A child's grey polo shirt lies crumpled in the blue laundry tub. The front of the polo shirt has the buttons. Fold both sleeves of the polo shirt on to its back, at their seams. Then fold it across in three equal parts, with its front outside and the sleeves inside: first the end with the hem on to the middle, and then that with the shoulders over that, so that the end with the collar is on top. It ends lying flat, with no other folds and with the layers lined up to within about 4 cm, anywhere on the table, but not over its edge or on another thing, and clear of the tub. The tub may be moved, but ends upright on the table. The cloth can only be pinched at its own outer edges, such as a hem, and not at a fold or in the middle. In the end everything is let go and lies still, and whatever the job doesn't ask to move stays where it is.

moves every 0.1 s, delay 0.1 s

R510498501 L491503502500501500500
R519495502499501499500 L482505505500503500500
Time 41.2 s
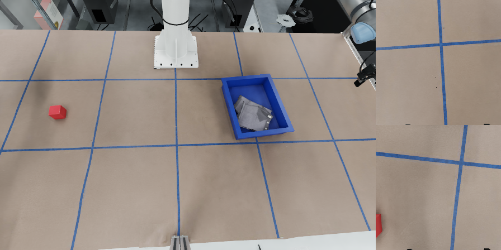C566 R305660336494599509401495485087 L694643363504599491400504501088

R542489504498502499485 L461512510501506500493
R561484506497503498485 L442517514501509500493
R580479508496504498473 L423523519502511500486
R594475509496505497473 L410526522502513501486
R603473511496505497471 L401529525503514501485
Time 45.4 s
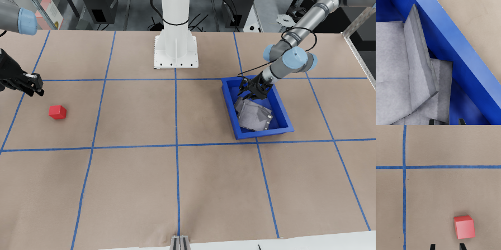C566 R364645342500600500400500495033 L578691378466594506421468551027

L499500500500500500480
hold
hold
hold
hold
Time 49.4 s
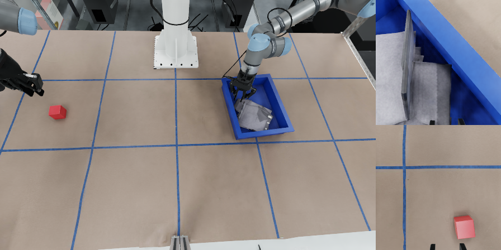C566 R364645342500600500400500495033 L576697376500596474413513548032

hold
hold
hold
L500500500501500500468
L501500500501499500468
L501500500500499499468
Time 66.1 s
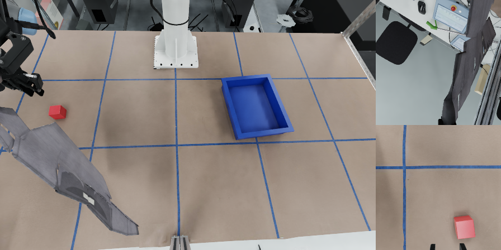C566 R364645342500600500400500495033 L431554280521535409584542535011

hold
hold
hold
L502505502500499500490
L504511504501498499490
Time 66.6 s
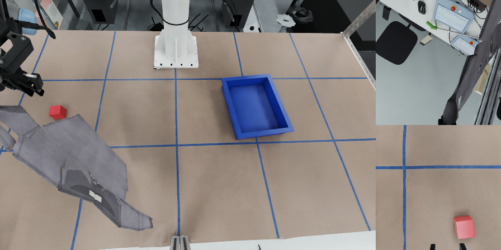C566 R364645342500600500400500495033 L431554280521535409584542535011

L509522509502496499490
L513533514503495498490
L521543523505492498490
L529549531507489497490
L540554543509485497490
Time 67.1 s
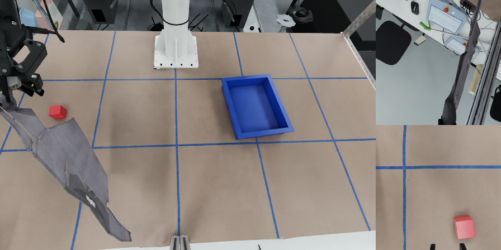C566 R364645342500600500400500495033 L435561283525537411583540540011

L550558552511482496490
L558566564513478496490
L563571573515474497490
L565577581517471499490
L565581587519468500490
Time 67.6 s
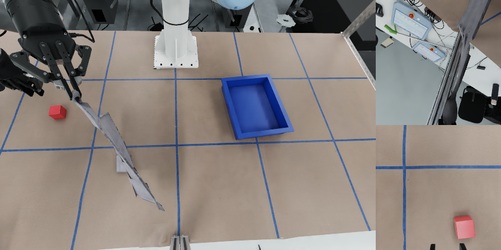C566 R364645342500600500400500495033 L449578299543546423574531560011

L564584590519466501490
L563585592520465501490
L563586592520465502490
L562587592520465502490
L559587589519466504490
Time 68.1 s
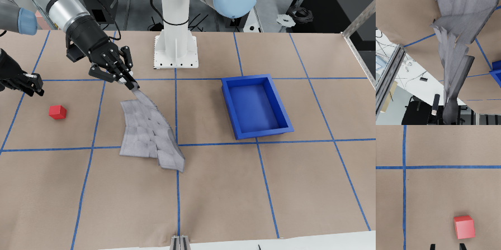C566 R364645342500600500400500495033 L469603325565560452548517586011

L557586586518467505490
L553584581516470510490
L551583577514472515490
L549583573513474519490
L548583571512475521490
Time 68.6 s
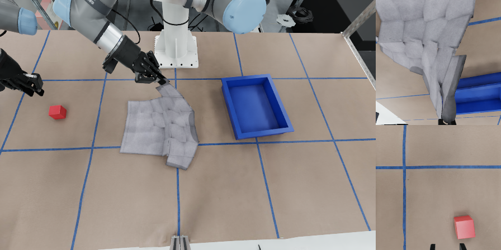C566 R364645342500600500400500495033 L486629350569571487516503599011

L548583568511475522490
L547583566510475523490
L546582565510475523490
L545581563510476523490
L542575559509478521490
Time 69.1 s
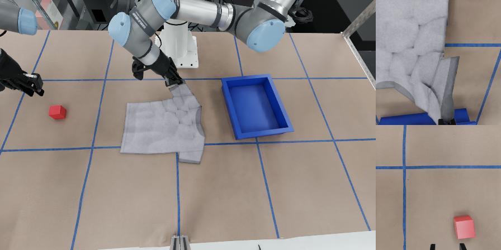C566 R364645342500600500400500495033 L500655370551585512490492599011

L539569554509480520490
L534559547507482517490
L529551541507485515490
L523540532505488512490
L518532526504490509490
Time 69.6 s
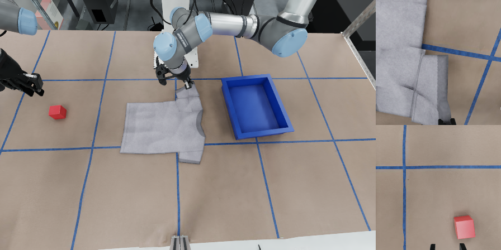C566 R364645342500600500400500495033 L511675385529592527473480594011

L512521518503493506490
L507513512502496504490
L503507508501498502490
L501504505
L500502504
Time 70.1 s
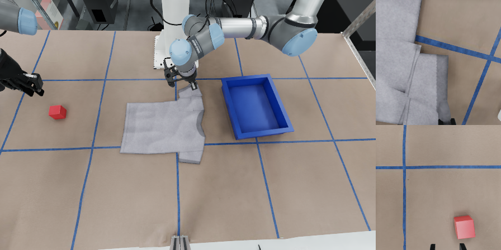C566 R364645342500600500400500495033 L515681390521592532468476592011

L500502503
L500501502
hold
hold
hold
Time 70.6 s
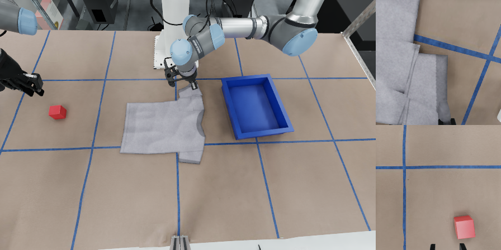C566 R364645342500600500400500495033 L515682391521592532468476592011

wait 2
L500495493496502502490
L501491486492503503490
L502483472484506506490
L503476461477508509490
L503472451477511508490
L504471445479512507490
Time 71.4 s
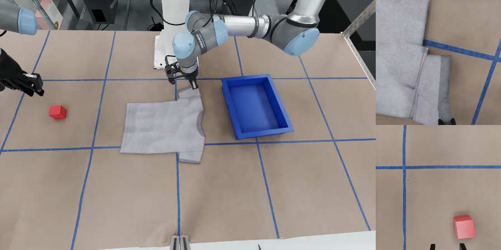C566 R364645342500600500400500495033 L515678386518596521473485595011

L503477443490513503490
L503484442500513500490
L502500450517511499490
L502513458531509500490
L502526470541506501490
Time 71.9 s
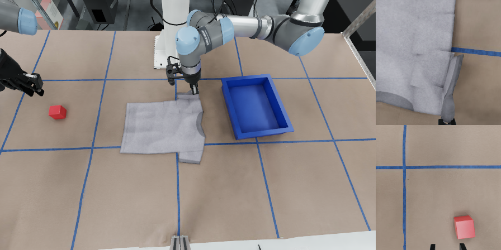C566 R364645342500600500400500495033 L516673370517598512486490599011

L501534479548504503490
L500533487545503503490
L499530492540501504490
L499520495528500503490
L499512496517500502490
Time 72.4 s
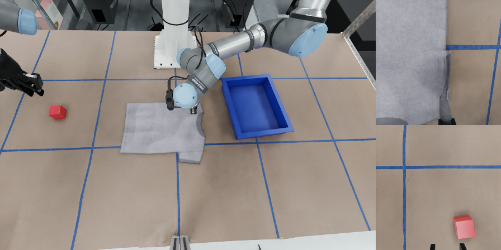C566 R364645342500600500400500495033 L516683365517583552492448585011

L500505497509499501490
L500502497504500501490
L500500497
L500499497
L500499498
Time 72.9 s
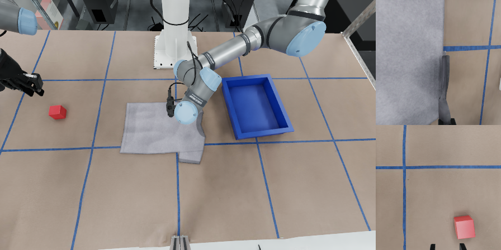C566 R364645342500600500400500495033 L516686364516577562493439579011

hold
hold
hold
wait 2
L500500500500500500522
L500500500500500500522
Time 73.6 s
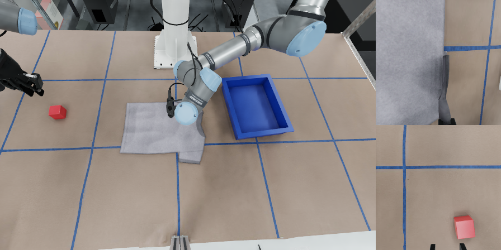C566 R364645342500600500400500495033 L516685364516577562493439579011

L500500500500500500522
L500501500500500500522
L501500491498500500515
L501500482495501501500
L502500460490501503500
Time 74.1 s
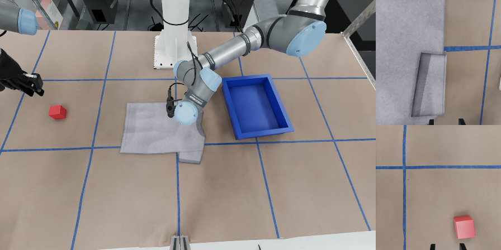C566 R364645342500600500400500495033 L516685363516577561493439579033

L502500440485502505500
L502500420479503507500
L502499406476504508500
L503499396473504509500
L503498391472504509500
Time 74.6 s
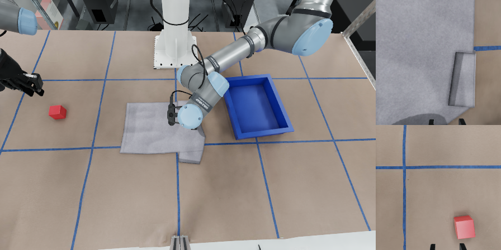C566 R364645342500600500400500495033 L517686345513587547498453588034

L503498388471504509500
L503498387471505509500
L503497391472504509500
L503497396473504509500
L502497414477503507500
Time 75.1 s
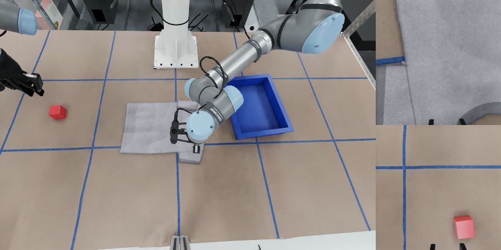C566 R364645342500600500400500495033 L518686312506598519506481598034

L502497430482503506500
L501498453488502504500
L501498471492501502500
L500499484496501501500
L500499492
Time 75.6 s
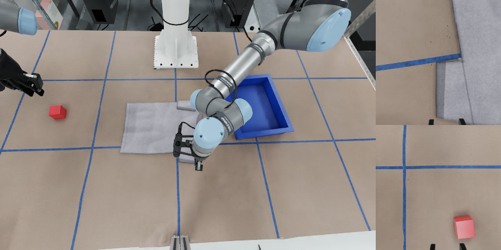C566 R364645342500600500400500495033 L519685293500600501509499600034

L500499496
L500499497
hold
hold
hold
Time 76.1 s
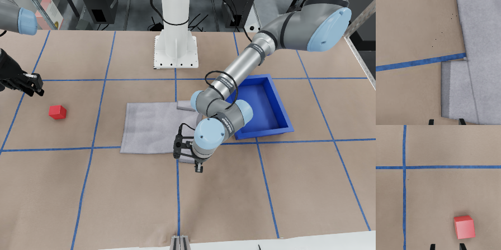C566 R364645342500600500400500495033 L519685291500600500510500600034

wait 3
L494509502
L489517504
L482529505500499500500
L476541508
L480544507
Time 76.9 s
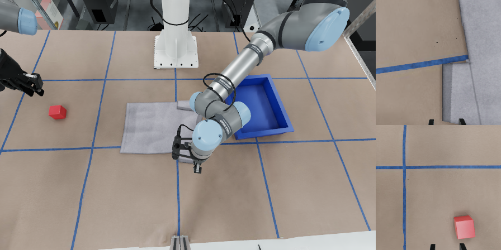C566 R364645342500600500400500495033 L517688291500600500509500600034

L485544505
L491533504
L494523504
L496513503500500500466
L497507503500500500466
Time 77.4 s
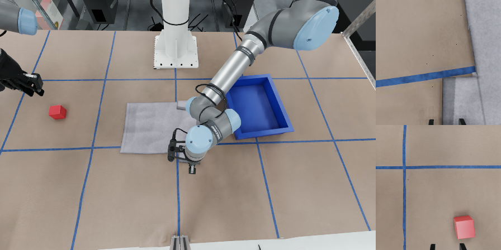C566 R364645342500600500400500495033 L513698292500600500509500600034

L498504503500500500466
L498503503
L498502502500500500479
L499502502500500500488
L500501501500500500488
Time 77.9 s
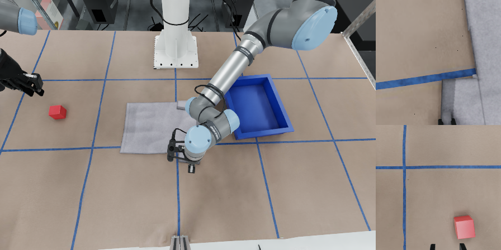C566 R364645342500600500400500495033 L513700293500600500509500600012

L500500500500500500488
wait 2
L500490503500500499490
L500481506500499497490
L499464513500498494490
L500450519500498492490
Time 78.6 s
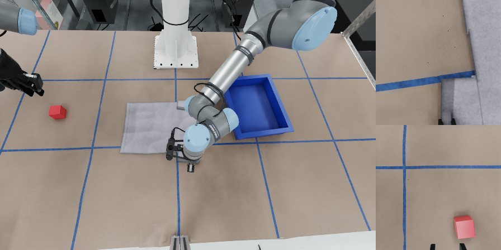C566 R364645342500600500400500495033 L512698293501600500509500600012

L499439526499497491490
L499433532499496491490
L498436542498493490490
L497442550497490489490
L497464551486488489490
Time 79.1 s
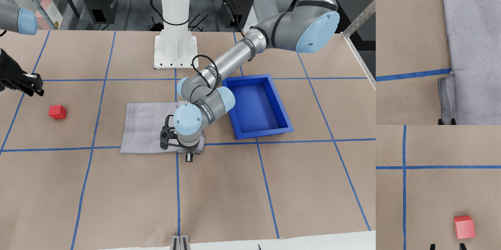C566 R364645342500600500400500495033 L511681301510600499505501600012

L497485550475488490490
L498510538462489491490
L499528528452491493490
L499534517453493495490
L499534509457495497490
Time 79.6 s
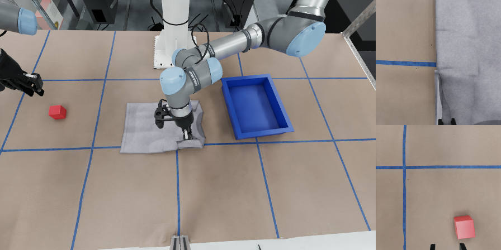C566 R364645342500600500400500495033 L510678314522594474495528596012

L499523505469497499522
L499514503480498500522
L500508502489499500522
L500504501495500500522
L510500502499499501514
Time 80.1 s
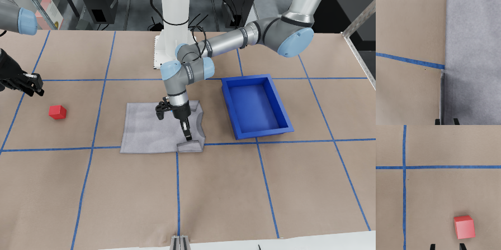C566 R364645342500600500400500495033 L509685316525581447493556582027

L520497503502499502500
R507504500 L542492506506497504500
R514509500 L561487508509496506500
R531519501 L582482510513494507500
R545528501500501501500 L595479513515493509500
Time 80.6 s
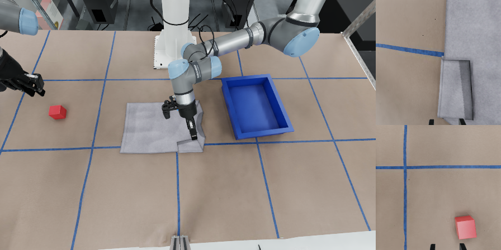C566 R366645342500600500400500495033 L517684317523583450489554584034

R562538502 L604477515516493510500
R573545502 L608476516517493510500
R582550503 L610475517517492511500
R586553504 L611474517518492511500
R589554504500501500500 L612474517518492511500
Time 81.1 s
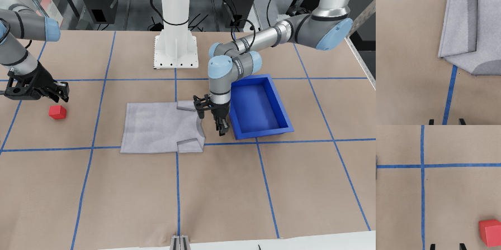C566 R384656342500600500400500496033 L548678322518592466479537590034

R590555504 L611474517518492511500
R591555504 L611473517518493511500
R591555504 L611473517517493511500
R586552504500501500500 L606474517517493511500
R582549504 L602475516516493511500
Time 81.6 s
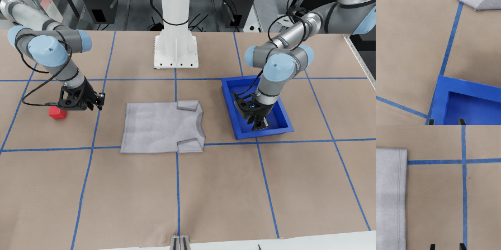C566 R411673343499600500400499496033 L581671327509598485468517593034

R568541504 L585479514513494509500
R555533504 L569482511511495508500
R537522503 L547487508507496505500
R523514502 L529492504505497503500
R512508501 L517496502503498502500
